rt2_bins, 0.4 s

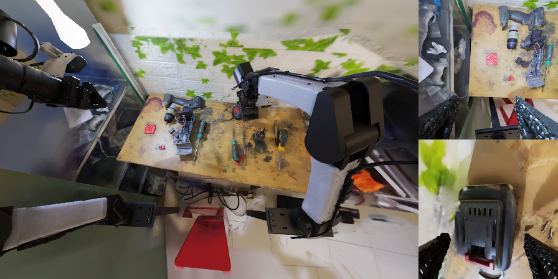R 460 -159 49, 36 -14 -92, -92 -21 -33, 94. L 290 346 274, 39 -9 -92, -11 -99 5, 70. Camera 34 -15 561, 45 5 -89, 4 -100 -3

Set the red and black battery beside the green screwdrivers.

0 128 127 119 128 128 128 0 123 131 134 128 127 140 65
